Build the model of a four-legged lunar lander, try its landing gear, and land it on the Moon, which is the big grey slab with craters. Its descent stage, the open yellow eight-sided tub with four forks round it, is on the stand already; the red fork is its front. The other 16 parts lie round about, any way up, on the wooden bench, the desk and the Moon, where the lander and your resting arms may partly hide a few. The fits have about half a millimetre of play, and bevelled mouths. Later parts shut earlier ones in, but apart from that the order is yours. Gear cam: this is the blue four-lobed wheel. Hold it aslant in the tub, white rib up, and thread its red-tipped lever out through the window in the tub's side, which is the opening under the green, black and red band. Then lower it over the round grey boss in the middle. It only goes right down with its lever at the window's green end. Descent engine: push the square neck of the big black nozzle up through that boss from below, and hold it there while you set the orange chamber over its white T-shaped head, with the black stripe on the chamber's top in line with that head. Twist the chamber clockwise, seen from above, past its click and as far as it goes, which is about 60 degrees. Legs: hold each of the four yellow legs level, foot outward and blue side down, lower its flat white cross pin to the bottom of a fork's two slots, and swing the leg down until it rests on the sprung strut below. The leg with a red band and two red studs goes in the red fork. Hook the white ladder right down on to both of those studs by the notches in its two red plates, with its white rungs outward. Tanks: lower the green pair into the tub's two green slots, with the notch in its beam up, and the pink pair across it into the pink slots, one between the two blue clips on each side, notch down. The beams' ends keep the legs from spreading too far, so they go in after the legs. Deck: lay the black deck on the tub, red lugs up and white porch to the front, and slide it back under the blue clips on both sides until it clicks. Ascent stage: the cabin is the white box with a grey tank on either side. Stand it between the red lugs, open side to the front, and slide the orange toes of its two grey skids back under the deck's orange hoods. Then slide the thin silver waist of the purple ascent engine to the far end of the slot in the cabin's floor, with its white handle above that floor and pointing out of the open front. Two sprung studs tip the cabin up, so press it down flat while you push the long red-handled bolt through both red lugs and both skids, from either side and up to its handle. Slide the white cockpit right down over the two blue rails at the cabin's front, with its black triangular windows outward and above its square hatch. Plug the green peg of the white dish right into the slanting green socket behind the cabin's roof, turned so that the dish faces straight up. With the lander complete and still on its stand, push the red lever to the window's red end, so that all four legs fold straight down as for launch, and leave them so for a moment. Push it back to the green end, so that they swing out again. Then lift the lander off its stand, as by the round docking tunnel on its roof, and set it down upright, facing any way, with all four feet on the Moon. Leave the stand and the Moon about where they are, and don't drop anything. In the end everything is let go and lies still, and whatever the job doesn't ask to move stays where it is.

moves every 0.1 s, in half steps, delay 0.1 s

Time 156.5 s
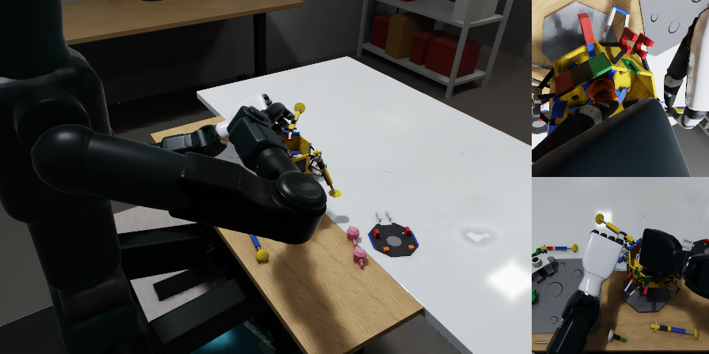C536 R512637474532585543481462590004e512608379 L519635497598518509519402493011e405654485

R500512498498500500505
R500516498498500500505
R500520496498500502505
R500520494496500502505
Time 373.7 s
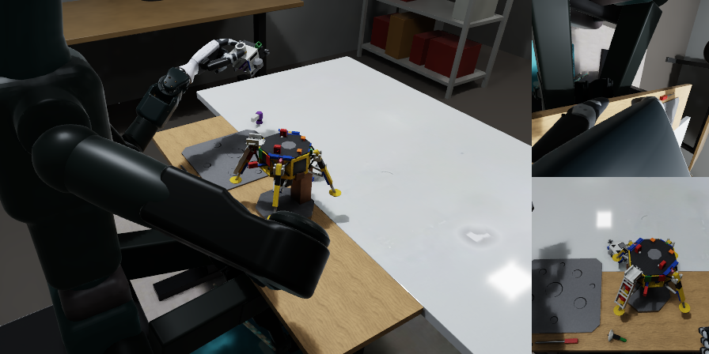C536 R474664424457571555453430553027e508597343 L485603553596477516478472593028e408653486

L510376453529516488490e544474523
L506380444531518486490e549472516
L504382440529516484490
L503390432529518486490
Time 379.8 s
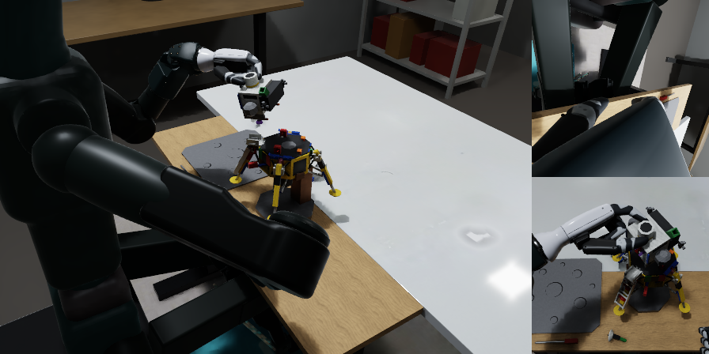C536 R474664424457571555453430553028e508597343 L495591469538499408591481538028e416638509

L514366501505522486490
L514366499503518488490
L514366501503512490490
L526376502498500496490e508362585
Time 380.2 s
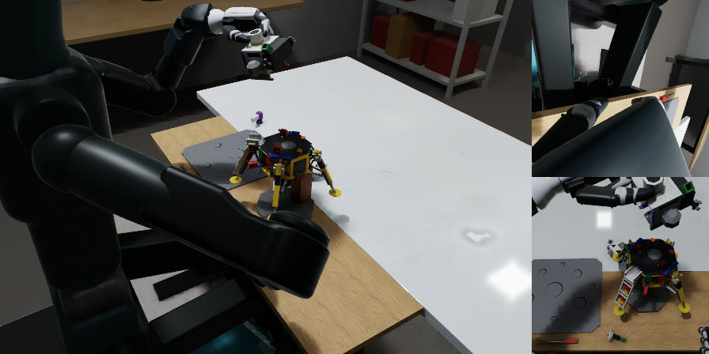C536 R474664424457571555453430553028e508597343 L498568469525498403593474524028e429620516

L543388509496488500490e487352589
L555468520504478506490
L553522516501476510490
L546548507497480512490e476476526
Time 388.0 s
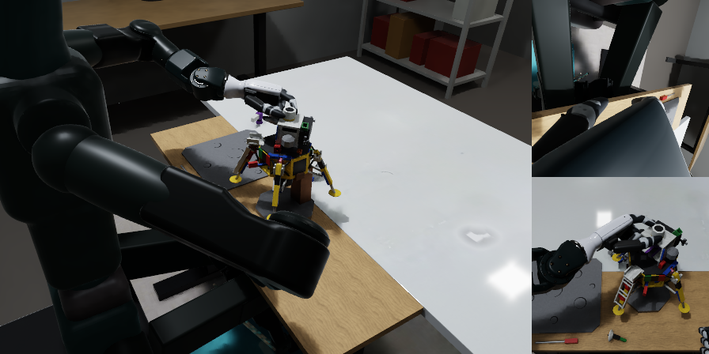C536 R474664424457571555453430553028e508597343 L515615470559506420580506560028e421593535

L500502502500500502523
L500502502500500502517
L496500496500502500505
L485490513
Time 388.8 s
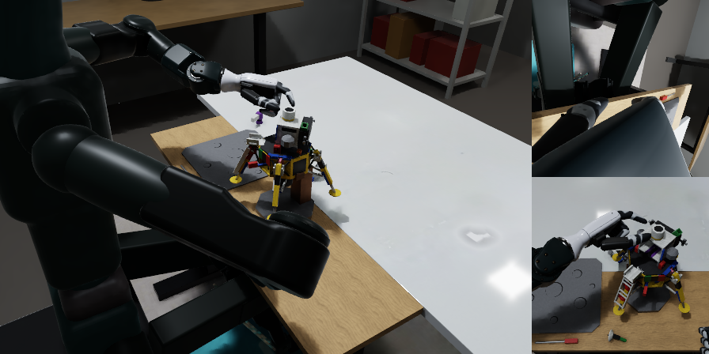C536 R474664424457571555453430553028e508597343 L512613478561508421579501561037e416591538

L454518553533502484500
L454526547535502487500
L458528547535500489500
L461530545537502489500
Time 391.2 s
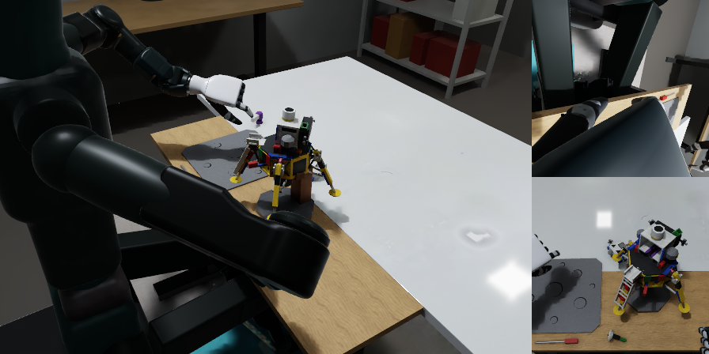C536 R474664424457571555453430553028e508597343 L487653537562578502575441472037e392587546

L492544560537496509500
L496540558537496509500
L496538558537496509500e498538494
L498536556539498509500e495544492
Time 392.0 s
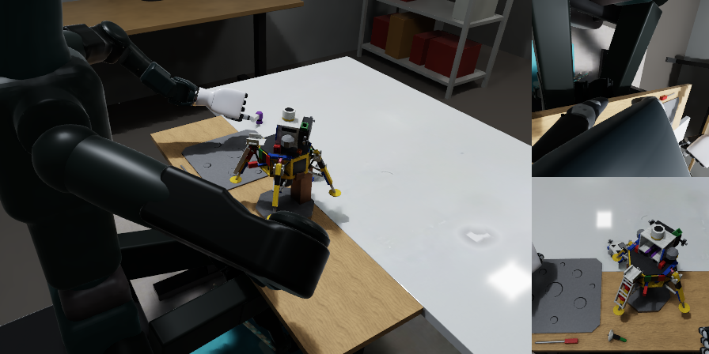C536 R474664424457571555453430553028e508597343 L486666562554570547582471450037e395598544

L501528542535496509500e503546484
L496526526518494505500
L495524520518496507500
L500516522523498508500
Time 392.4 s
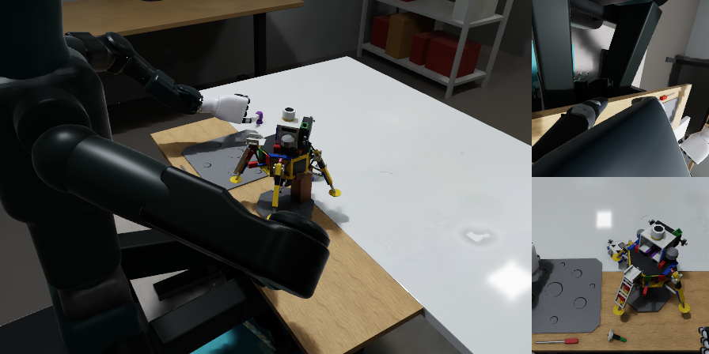C536 R474664424457571555453430553028e508597343 L486670570550560562584486447037e397604541

L503516520522498506500e501536486
L503510512516498503500e493536487
L497516512506494502500
L497516512504496502500
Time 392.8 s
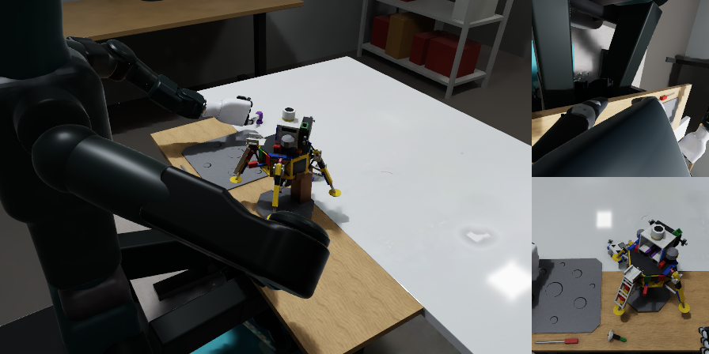C536 R474664424457571555453430553029e508597343 L487671573548553570584495446038e398609540

L503510510506498502500
L505508508506500502500e497528488
L507510509506500502500e495532486
L499512508
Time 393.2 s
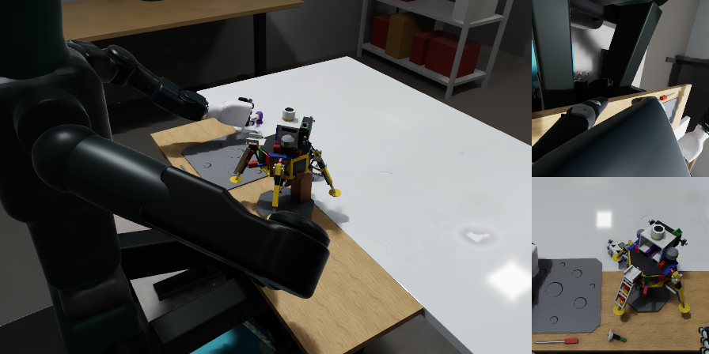C536 R474664424457571555453430553029e508597343 L488672576547550573584499446038e398612538

L496510500
L500504496
hold
hold
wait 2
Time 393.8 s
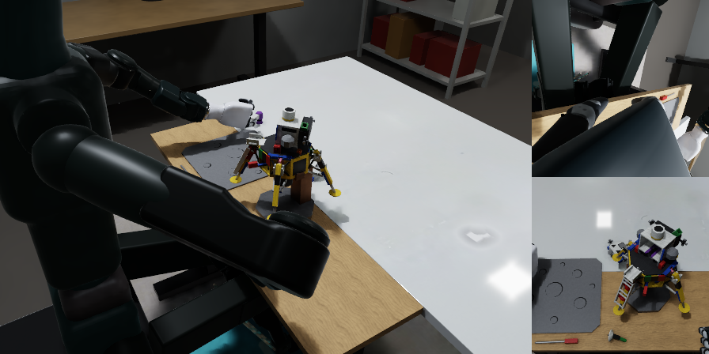C536 R474664424457571555453430553029e508597343 L488674577546550573585500447038e398614537

L502504504
L503508508502500500500
L507508511
L507510509
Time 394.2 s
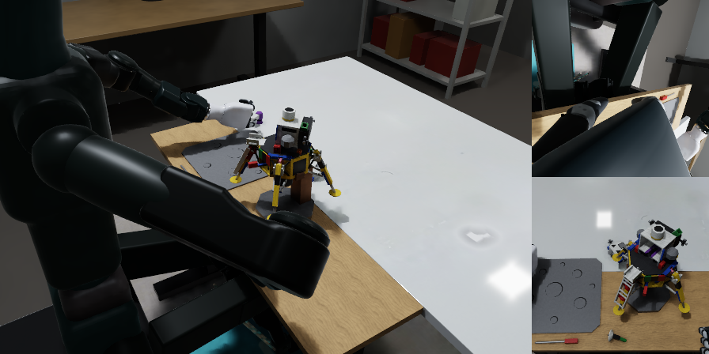C536 R474664424457571555453430553029e508597343 L488675578545550574585501448038e399615536

L509508509e505524486
L506504506e499522488
L501508508
L503512508
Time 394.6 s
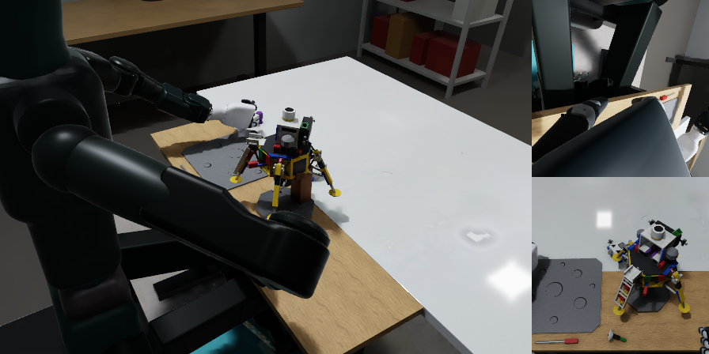C536 R474664424457571555453430553029e508597343 L490676580546549574585500447038e401618534

L507508511
L508504507
L506500504
L506496502e498508496
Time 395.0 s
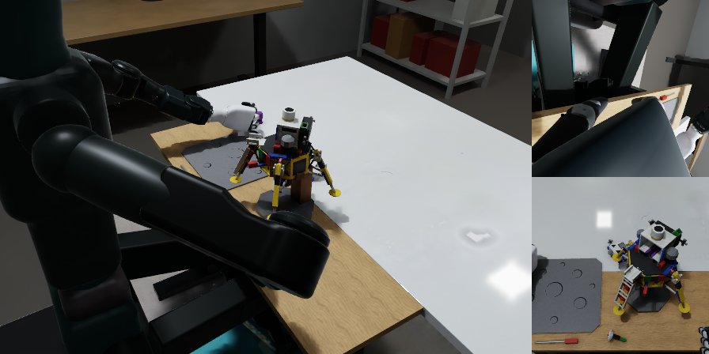C536 R474664424457571555453430553029e508597343 L490679581545550574585501447038e402620533

L504494500e496508496
hold
L498504500
hold
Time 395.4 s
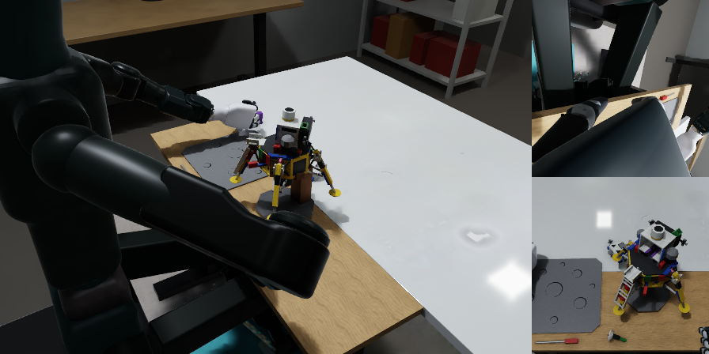C536 R474664424457571555453430553029e508597343 L491677582545549574585500448038e402621532

hold
L500498498500500500460
L500498500500500500460
L498500502500500500490
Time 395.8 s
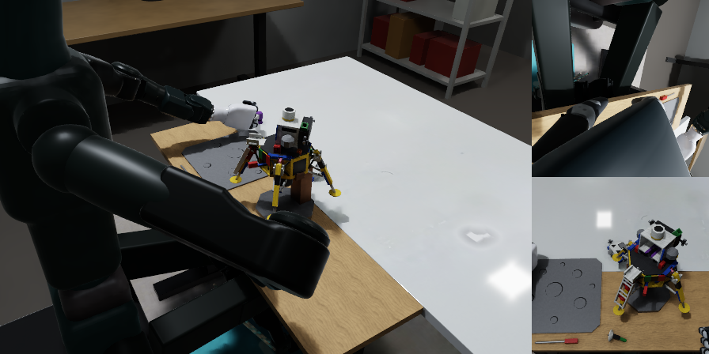C536 R474664424457571555453430553029e508597343 L491678581546550574585500447013e402621532

L498500504502500500495
L500498502500500500495
L500500500500500500495
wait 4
L500474500
L500446500
L507414492502508496495
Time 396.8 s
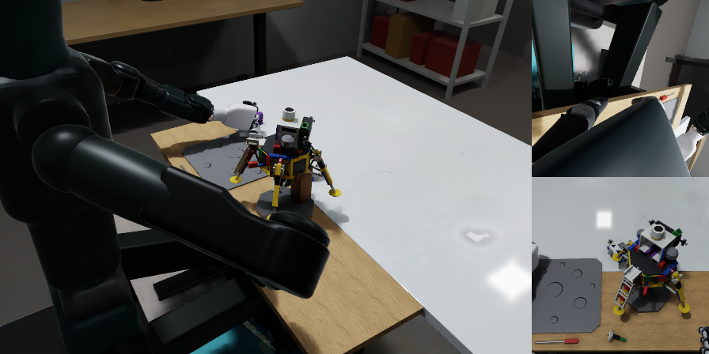C536 R474664424457571555453430553029e508597343 L491676580546551573584501446011e401619533

L515388485503514490495
L518382467501520490495
L515384455499524490495
L510390443499526492495
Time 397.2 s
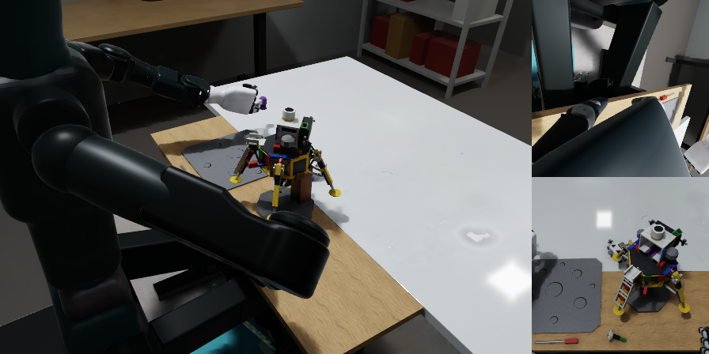C536 R474664424457571555453430553029e508597343 L494655572558548566576497435011e393608541

L505396434500526494495
L500404420500528496495e463456517
L496410413500530496495e465460513
L494430423500526496495
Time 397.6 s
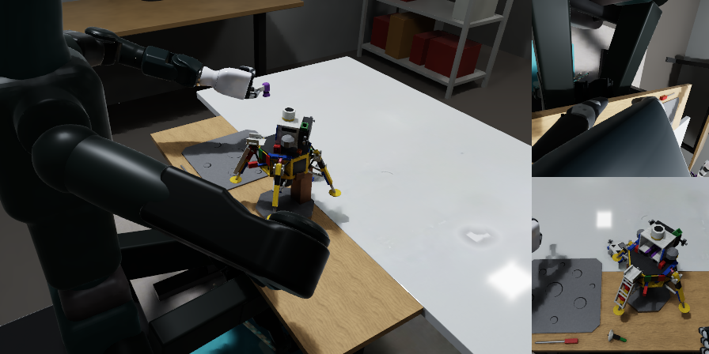C536 R474664424457571555453430553029e508597343 L495637556571547552562494422011e387599544

L491450435500520500495
L493456437500518500495
L495468458500514500495
L493472455500514500495
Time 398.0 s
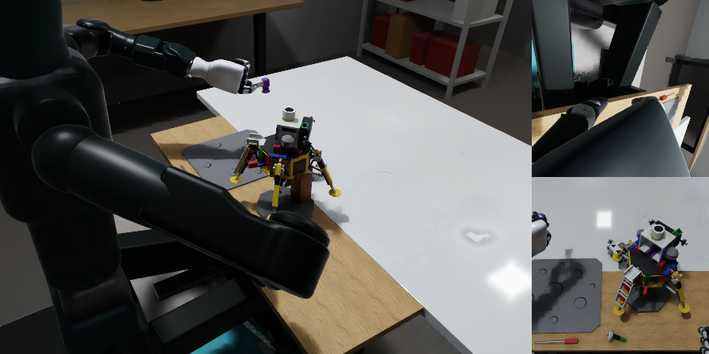C536 R474664424457571555453430553029e508597343 L494630545577547544552494415011e383594546

L492472443498516500495
L491468431498520500495
L493476453500514502495
L493478453500514502495
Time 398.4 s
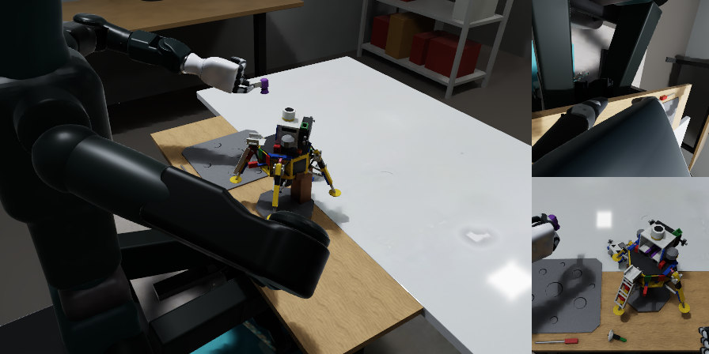C536 R474664424457571555453430553029e508597343 L492625534581547534542494409011e382591546

L490478441500518502495
L489476427500522502495
L494484451500514502495e506474502
L494486449500516502495e510472503
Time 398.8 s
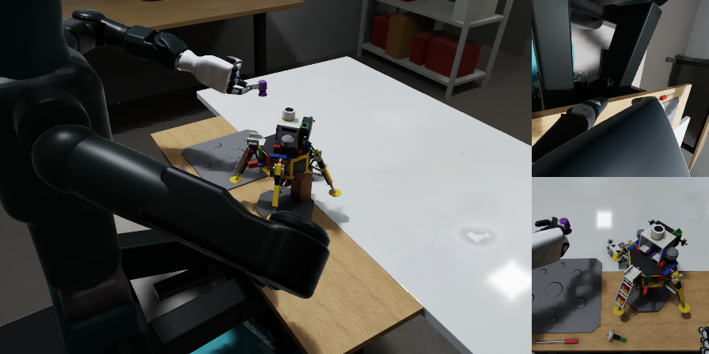C536 R474664424457571555453430553029e508597343 L491622523584549525531495405011e383588547

L492484439500520502495
L493480425500522502495
L496488448500516500495
L498492446500518502495
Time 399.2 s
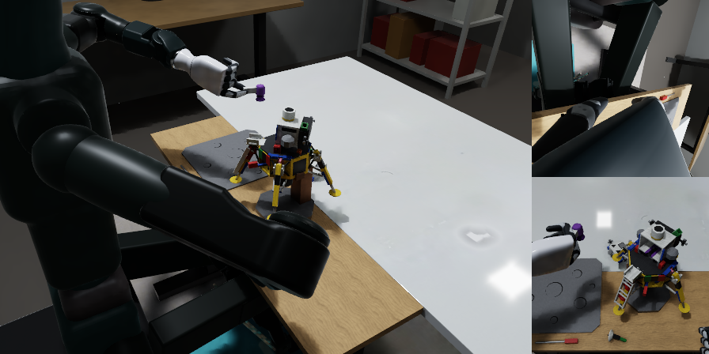C536 R474664424457571555453430553029e508597343 L489619512585550515520495402011e385584547

L499496434500522504495e530482498
L500494420500524502495e538478497
L500492442500518502495
L504494442502520502495
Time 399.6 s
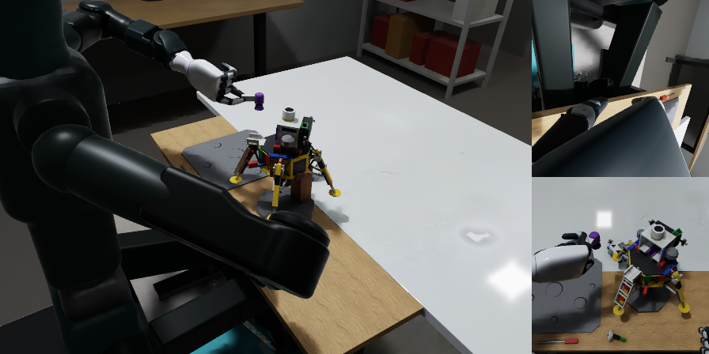C536 R474664424457571555453430553029e508597343 L489619501585552504507496400011e390582547

L507498432504522502495
L508502422504524502495
L506500442502520502495
L506502452502516502495e541478491
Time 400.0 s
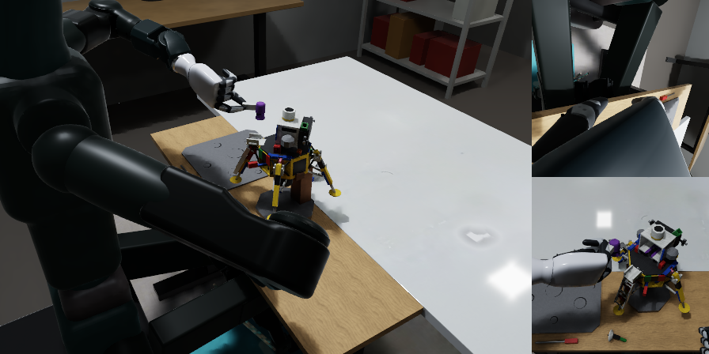C536 R474664424457571555453430553029e508597343 L489619488584554493493497400011e397581546

L507504456504514502495e541474491
L511502461504514502495
L510500467502512500495
L506502472502510500495
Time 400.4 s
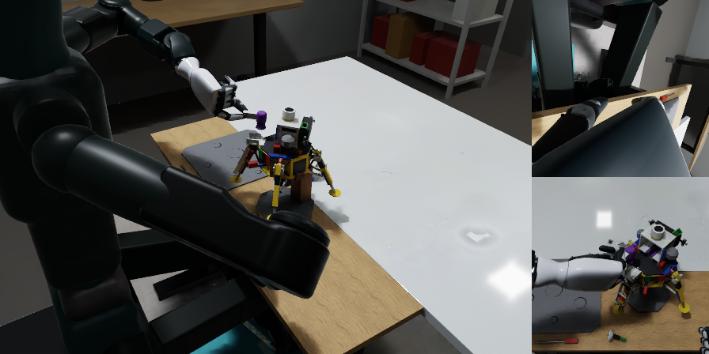C536 R474664424457571555453430553029e508597343 L490621481582555486483499401011e403579544

L503502480502506500495e523480494
L507504486e521480493
L511504491502502500495
L513506493
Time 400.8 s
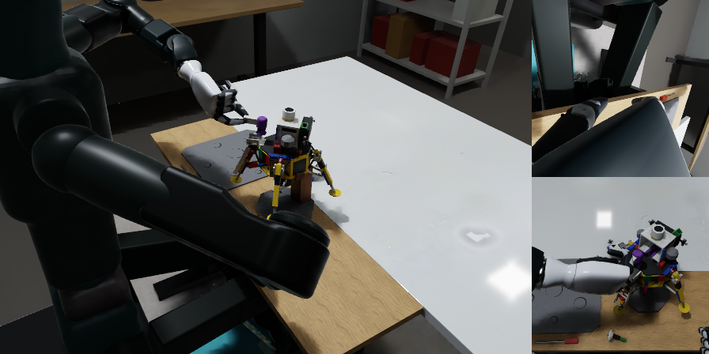C536 R474664424457571555453430553029e508597343 L491622477581556483479500402011e407577543

L513508491
L511510491500502500495
L509506493
L504502496e510490497
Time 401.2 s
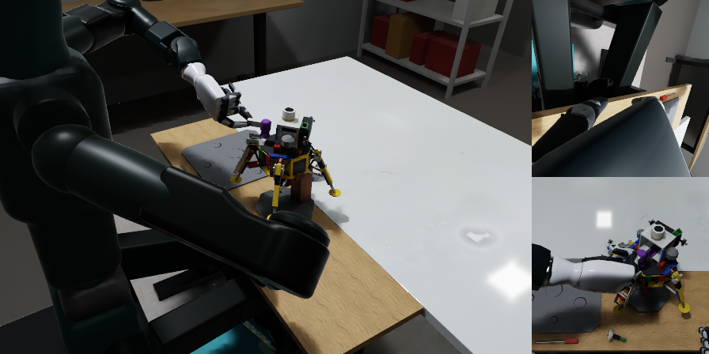C536 R474664424457571555453430553029e508597343 L493623476581556482478501402011e409577542

L502502498e506488498
hold
L504498500
hold
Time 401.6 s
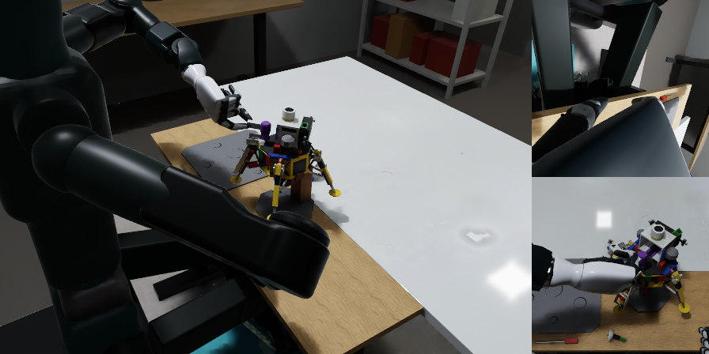C536 R474664424457571555453430553029e508597343 L493624475581556482477501403011e410577542

hold
hold
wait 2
L506506500
L514512499498500500495
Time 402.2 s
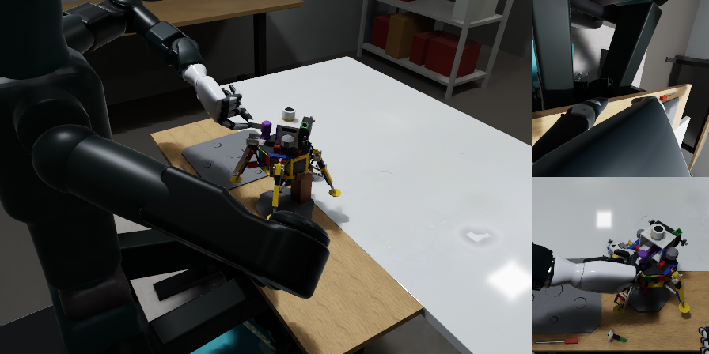C536 R474664424457571555453430553029e508597343 L494623475581556482478501403011e411577542

L516512497
L514512495
L510508495
L509506493
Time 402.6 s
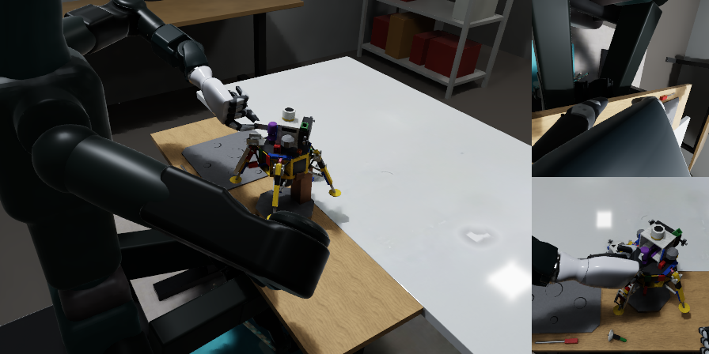C536 R474664424457571555453430553029e508597343 L497625476581555482479500402011e413578541

L511504493
L511502493
L510502495
L506502496
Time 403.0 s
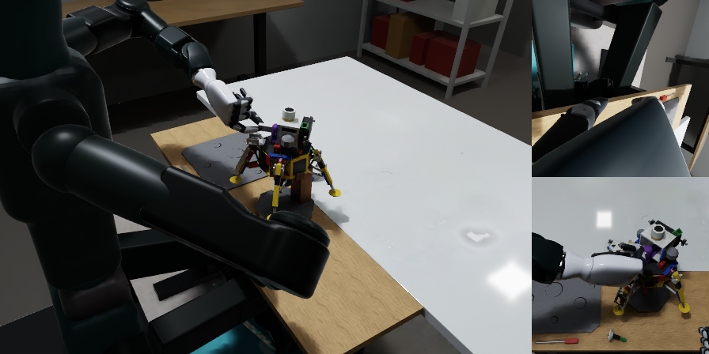C536 R474664424457571555453430553029e508597343 L500626475581556482479500402011e415579540

L502502496
hold
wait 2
L504502498
L508502497
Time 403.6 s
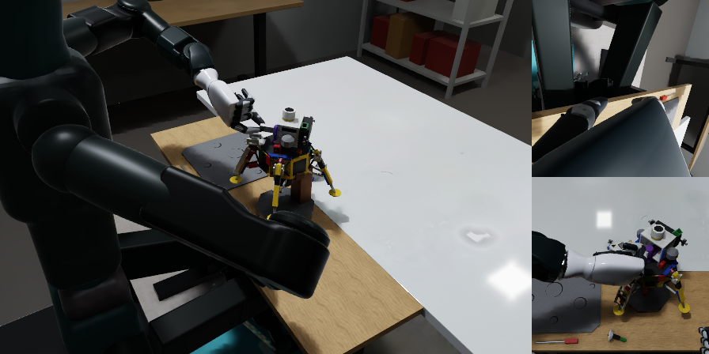C536 R474664424457571555453430553029e508597343 L500626474581556482478500402011e416579539

L512502497
L514502497498502500495
L514502497
L514502497
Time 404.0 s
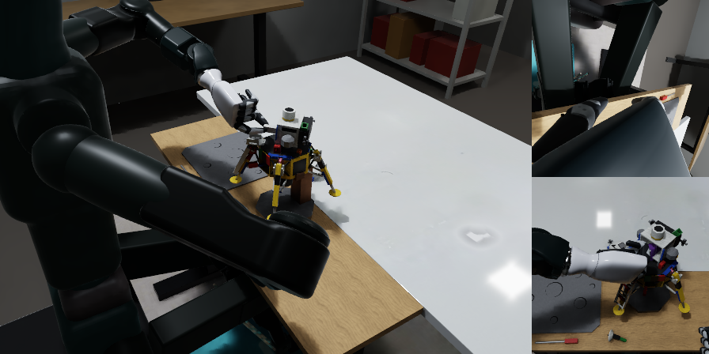C536 R474664424457571555453430553029e508597343 L503626474581555481477499403011e418579538

L514502497
L514502497
L514502497
L514502495
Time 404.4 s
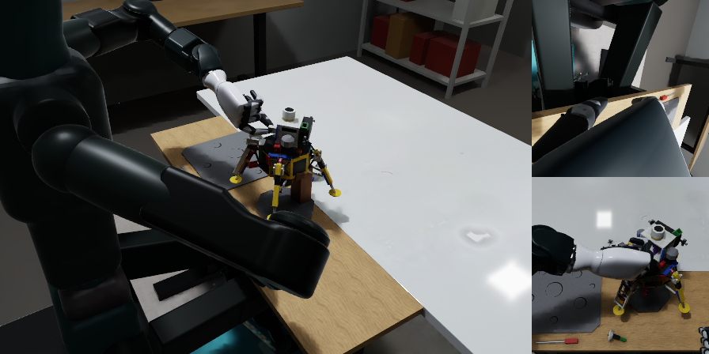C536 R474664424457571555453430553029e508597343 L506626473581555481477499403011e420580537

L512500497
L510496499
L506496500
L504496500
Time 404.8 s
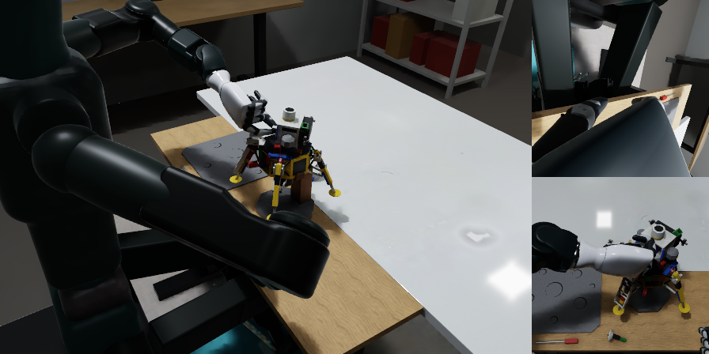C536 R474664424457571555453430553029e508597343 L507626473581555480477499403011e422580536

hold
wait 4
L500498500500500500530
L500500500500500500530
L500500500500500500515
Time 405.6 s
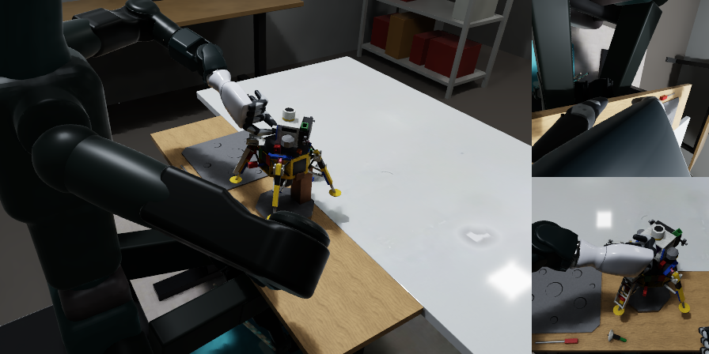C536 R474664424457571555453430553029e508597343 L508626473581556480477499403020e422580536

L498504500500502500505
L478494504
L459484509
Re491510487 L451476508490494501500
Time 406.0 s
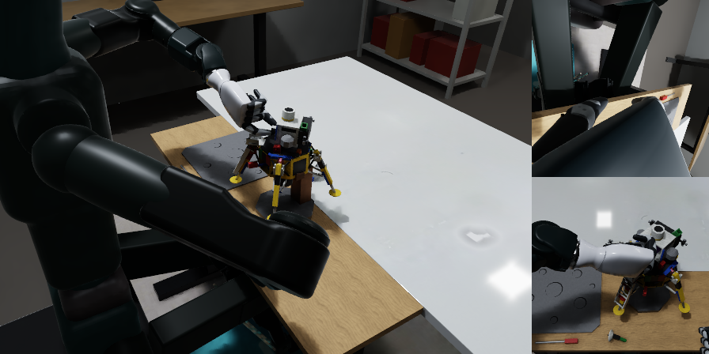C536 R474664424457571555453430553029e508597342 L506625472581555479476499403026e421580537

Re491512485 L455472509480488503500
R496506494 L460478505471484506500
R498506494 L466484505467482508500
L467488506467480508500
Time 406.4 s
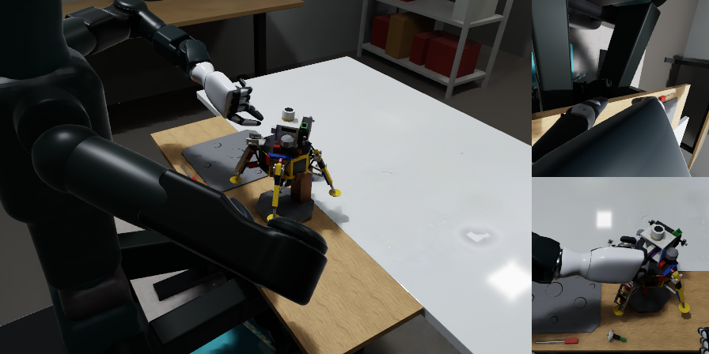C536 R474664424456571555453429553029e507598341 L497619472581554477485480403026e412580541

L467490510467480508500
L467494514467480510500
L469496518467478512500
Re493510489 L468500522469478512500
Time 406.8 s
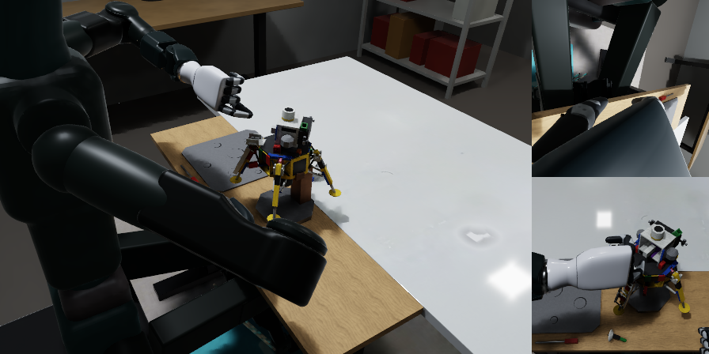C536 R474664424456571555453430553029e507598341 L493616474581553476499460408026e405584543

Re493510489 L466502524471478512500
R498502498 L466508526471476516500
L466510526471478516500e445538506
L466514528473478516500e444542504
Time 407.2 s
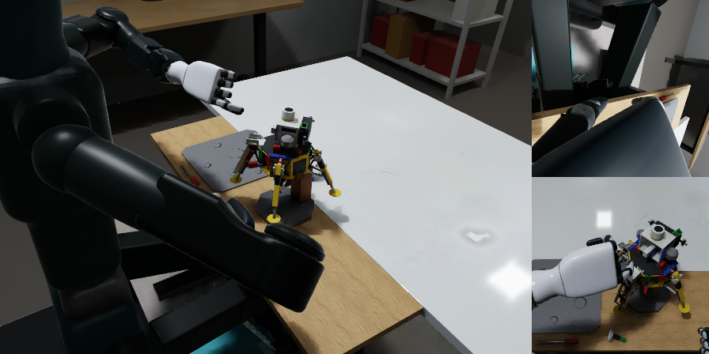C536 R474664424456571555453430553029e506599340 L487616477580555477516442420027e397588545

L466522532470476520500
L464528529472478522500
L466528530474478520500
L466532532474478520500e446538496
